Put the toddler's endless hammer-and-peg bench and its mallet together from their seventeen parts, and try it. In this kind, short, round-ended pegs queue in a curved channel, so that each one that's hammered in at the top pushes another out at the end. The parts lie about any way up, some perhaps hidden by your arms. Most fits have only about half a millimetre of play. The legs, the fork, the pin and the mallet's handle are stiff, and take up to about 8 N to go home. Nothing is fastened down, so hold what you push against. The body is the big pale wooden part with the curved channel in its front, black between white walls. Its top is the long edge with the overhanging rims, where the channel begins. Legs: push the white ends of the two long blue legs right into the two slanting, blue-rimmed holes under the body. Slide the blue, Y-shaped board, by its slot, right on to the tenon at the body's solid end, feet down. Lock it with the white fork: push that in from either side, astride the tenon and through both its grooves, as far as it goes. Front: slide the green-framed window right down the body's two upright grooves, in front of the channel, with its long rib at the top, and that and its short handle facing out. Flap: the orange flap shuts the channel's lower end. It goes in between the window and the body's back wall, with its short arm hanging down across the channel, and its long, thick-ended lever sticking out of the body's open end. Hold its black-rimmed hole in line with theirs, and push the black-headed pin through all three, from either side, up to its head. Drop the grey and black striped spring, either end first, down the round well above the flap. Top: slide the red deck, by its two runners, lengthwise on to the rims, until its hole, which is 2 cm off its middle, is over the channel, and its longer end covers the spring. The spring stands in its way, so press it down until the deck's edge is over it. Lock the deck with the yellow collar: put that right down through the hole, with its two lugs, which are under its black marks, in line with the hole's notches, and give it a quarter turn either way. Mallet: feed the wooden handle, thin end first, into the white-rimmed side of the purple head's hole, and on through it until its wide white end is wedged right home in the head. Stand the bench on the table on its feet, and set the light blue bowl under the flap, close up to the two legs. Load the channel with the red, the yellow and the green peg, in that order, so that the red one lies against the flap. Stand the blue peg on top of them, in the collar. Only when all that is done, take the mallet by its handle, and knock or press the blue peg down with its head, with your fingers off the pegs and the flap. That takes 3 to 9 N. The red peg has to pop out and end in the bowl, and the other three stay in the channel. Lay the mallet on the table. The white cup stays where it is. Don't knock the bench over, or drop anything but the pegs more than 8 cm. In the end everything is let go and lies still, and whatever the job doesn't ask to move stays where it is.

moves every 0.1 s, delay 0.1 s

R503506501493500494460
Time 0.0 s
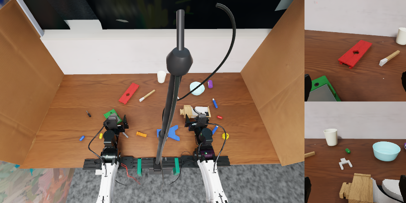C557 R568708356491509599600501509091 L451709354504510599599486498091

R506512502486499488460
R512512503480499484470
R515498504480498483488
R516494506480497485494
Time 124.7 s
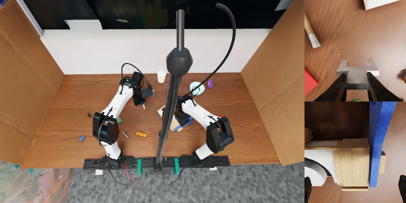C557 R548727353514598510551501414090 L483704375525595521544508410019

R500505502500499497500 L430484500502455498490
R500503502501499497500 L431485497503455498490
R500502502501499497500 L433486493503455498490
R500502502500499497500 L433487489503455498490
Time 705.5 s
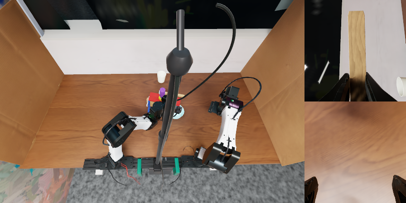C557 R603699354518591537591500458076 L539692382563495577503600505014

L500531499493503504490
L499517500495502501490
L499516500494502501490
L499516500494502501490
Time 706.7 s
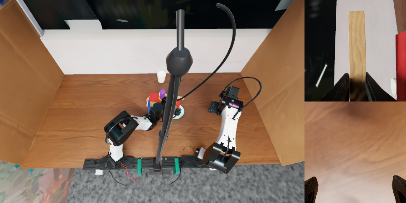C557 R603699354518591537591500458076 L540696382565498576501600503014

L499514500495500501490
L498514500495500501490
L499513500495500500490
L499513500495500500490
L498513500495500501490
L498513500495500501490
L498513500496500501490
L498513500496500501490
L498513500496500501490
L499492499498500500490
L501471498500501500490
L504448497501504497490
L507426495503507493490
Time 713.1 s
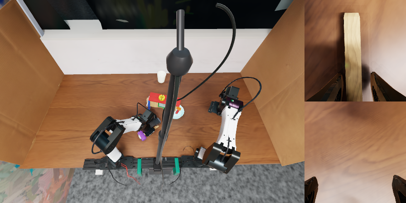C557 R603699354518591537591500458076 L503750344535592515555493417028

L497501504503502502500
L497501504503502502500
L496490504504502502500
L496478504504503502500
L496462505506502499500
L502446511510500493500
L508435519518498483500
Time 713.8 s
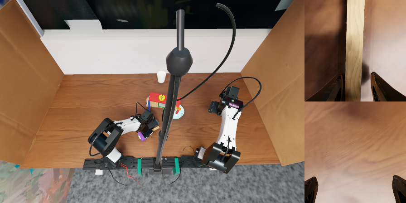C557 R603699354518591537591500458076 L498747339530595510557490418028

L508430521522495475500
L501438515524494472500
L495449507523494472500
L492457503523495474500
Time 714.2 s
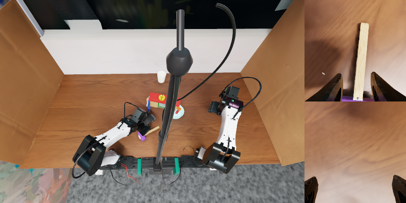C557 R603699354518591537591500458076 L497731343550580533563492423028

L491460502524496475500
L491464502524497478500
L492467501524498481500
L493473502522498485500
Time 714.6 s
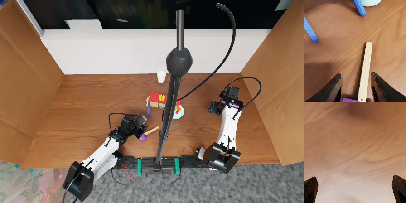C557 R603699354518591537591500458076 L492725342563557552567492426028

L494477503520498489500
L497480504515499493500
L499481505511501497500
L501481505510501498500
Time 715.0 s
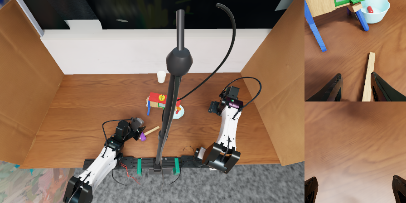C557 R603699354518591537591500458076 L490723342566546559569494428028

L502480505510502499500
L502480505510502499500
L502480505510502499500
L502482505509501499500
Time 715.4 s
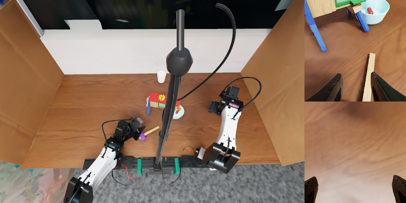C557 R603699354518591537591500458076 L490722342567543560569495427028

L502486503507501500500
L501490503505501500500
L500492503503500500500
L501493502
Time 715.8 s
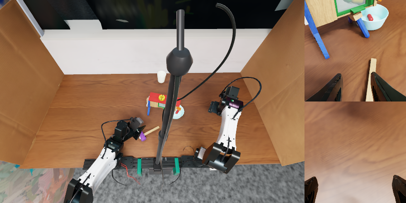C557 R603699354518591537591500458076 L490720343568540561568498426028

L501494502
L500496501
L500498501
hold
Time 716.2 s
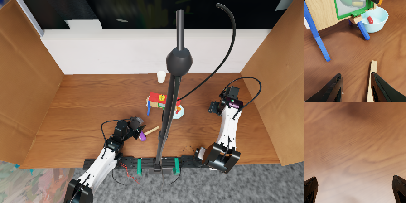C557 R603699354518591537591500458076 L491719343568539562568499426028

hold
hold
hold
hold
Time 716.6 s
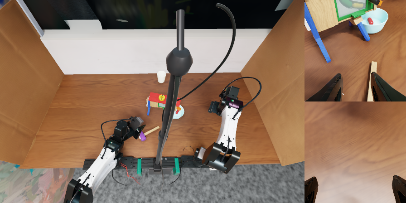C557 R603699354518591537591500458076 L491718343568539562568499426028

hold
hold
hold
hold
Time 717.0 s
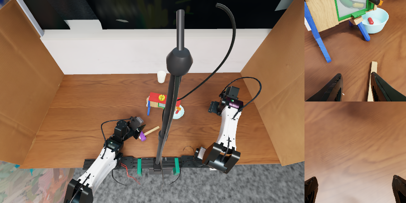C557 R603699354518591537591500458076 L490718343568539562568499427028

hold
hold
hold
hold
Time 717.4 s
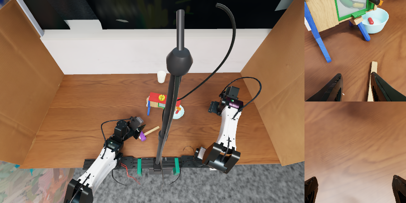C557 R603699354518591537591500458076 L490718343568539562568499427028

hold
hold
hold
hold
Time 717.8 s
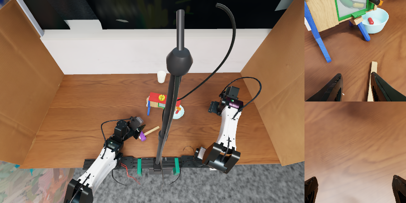C557 R603699354518591537591500458076 L490718343568539562568499427028

done
